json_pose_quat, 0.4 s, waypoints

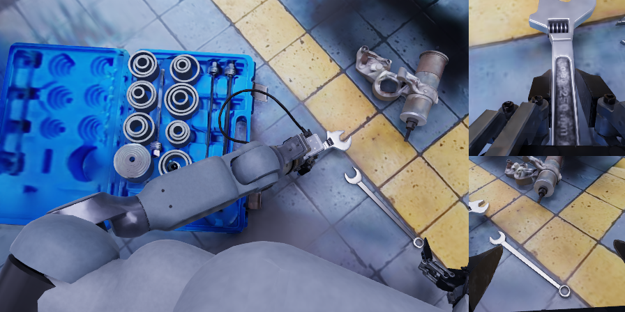R 300 -341 236, 78 20 -59, 26 -97 2, 101. L 420 -26 62, 48 -38 -79, -63 -77 -1, 21. Camera 94 58 1203, 20 9 -98, 39 -92 0
{"right": {"position": [0.300, -0.341, 0.236], "rotation": [0.049, -0.884, -0.122, -0.449], "gripper": 0.101}, "left": {"position": [0.420, -0.026, 0.062], "rotation": [0.105, 0.890, -0.319, 0.308], "gripper": 0.021}}

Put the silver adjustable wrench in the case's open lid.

{"left": {"position": [0.401, 0.049, 0.152], "rotation": [0.117, 0.885, -0.317, 0.321], "gripper": 0.000}}
